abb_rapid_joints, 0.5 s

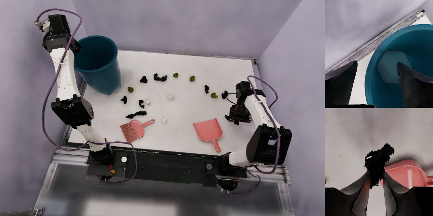R joints -3 85 61 -66 15 99, 249 -331 91, -1 -26 -97, -98 20 -4, 18. L joints 19 105 122 -60 -24 -27, 412 514 320, 49 62 -62, 82 -57 8, 66. Camera -161 19 947, 46 3 -89, 8 -100 1
T_ROB_R: MoveAbsJ [-2.9,84.6,60.6,-66.4,15.3,98.8], vmax, fine, tool0;
T_ROB_R: g_MoveTo 18.2;
T_ROB_L: MoveAbsJ [19.1,105.3,121.7,-59.6,-24.0,-27.0], vmax, fine, tool0;
T_ROB_L: g_MoveTo 66.4;

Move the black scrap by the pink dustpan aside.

T_ROB_R: MoveAbsJ [9.8,94.8,70.8,-68.8,14.7,101.5], vmax, fine, tool0;
T_ROB_R: g_MoveTo 16.2;
T_ROB_L: g_MoveTo 66.3;
